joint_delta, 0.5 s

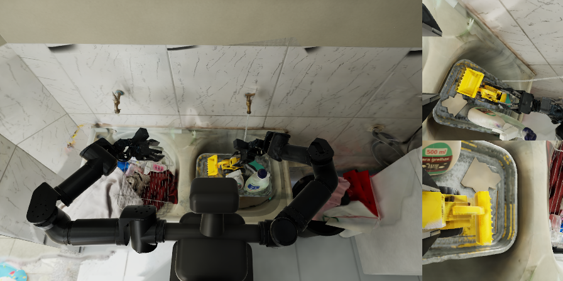R joints 86 -134 -53 -96 -56 8 36, 433 -117 59, -6 60 -80, 100 5 -4, 43. L joints -43 95 -46 -127 67 29 -37, 394 253 252, 32 -69 -65, -91 -42 0, 69. Camera -147 -4 1326, 49 1 -87, 2 -100 0

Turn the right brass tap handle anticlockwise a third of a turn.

R495500500496499505500529 L500500500500500500500501
